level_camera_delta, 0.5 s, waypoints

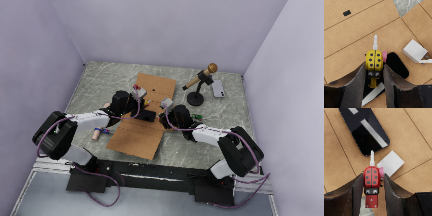R 21 842 450, -64 49 59, 68 0 74, 31. L -85 813 525, 64 42 64, 70 2 -71, 26. Camera 924, 2 85 53, 100 -2 0

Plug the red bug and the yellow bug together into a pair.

R485474525508504507469 L512501490500499499474
